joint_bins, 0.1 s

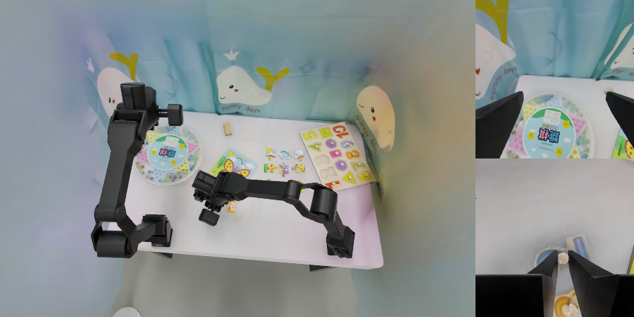R joints 74 119 87 -38 0 1, 132 139 43, 10 32 -94, 95 -30 0, 8. L joints 1 69 75 -44 -1 0, 351 316 299, 78 3 -62, 2 -100 -1, 86. Camera -149 42 953, 46 1 -89, 5 -100 1

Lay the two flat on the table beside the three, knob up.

128 129 126 131 128 127 0 128 128 128 128 128 128 255
